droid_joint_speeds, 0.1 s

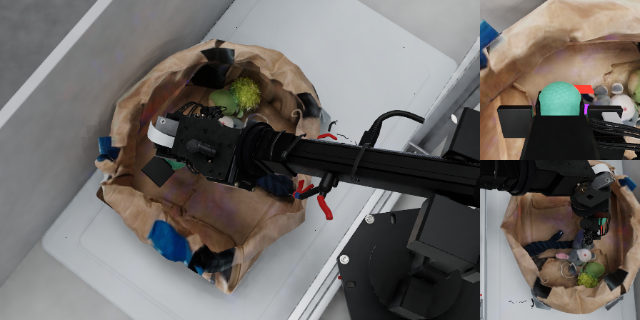R joints 12 4 35 -15 38 29, 306 42 63, 33 3 -94, -8 -100 -6, 34. Camera 107 182 779, 17 -24 -96, -81 -59 0

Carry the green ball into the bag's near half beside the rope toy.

[0.06, -0.09, 0.04, 0.01, 0.11, 0.11, 0.51]
